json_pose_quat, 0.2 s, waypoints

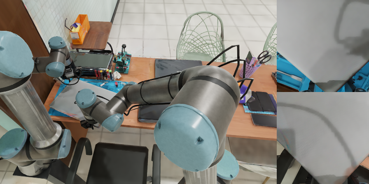R 189 137 57, 14 6 -99, 46 -89 1, 54. L 486 361 68, 12 6 -99, -46 89 0, 47. Camera -219 -116 887, 61 6 -79, 9 -100 0
{"right": {"position": [0.189, 0.137, 0.057], "rotation": [0.014, -0.969, -0.235, -0.073], "gripper": 0.054}, "left": {"position": [0.486, 0.361, 0.068], "rotation": [0.068, -0.234, 0.970, 0.016], "gripper": 0.047}}

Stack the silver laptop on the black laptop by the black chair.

{"right": {"position": [0.194, 0.115, 0.063], "rotation": [0.022, -0.967, -0.241, -0.081], "gripper": 0.036}, "left": {"position": [0.481, 0.339, 0.067], "rotation": [0.064, -0.241, 0.968, 0.017], "gripper": 0.036}}
